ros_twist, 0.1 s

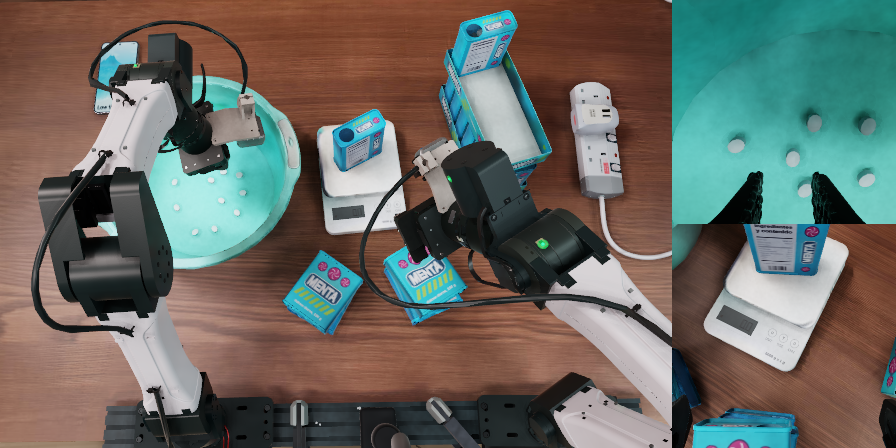R 279 -72 180, 49 32 -81, 53 -85 -1, 88. L 410 241 57, 6 -18 -98, -97 -26 -1, 22. Camera 25 43 903, 30 1 -95, -1 -100 -2

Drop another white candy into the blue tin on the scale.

right_twist: {linear: {x: 0.000, y: 0.000, z: 0.000}, angular: {x: 0.00, y: 0.00, z: 0.00}}
right_gripper: {position: 0.088}
left_twist: {linear: {x: 0.000, y: 0.000, z: 0.000}, angular: {x: 0.00, y: 0.00, z: 0.00}}
left_gripper: {position: 0.022}
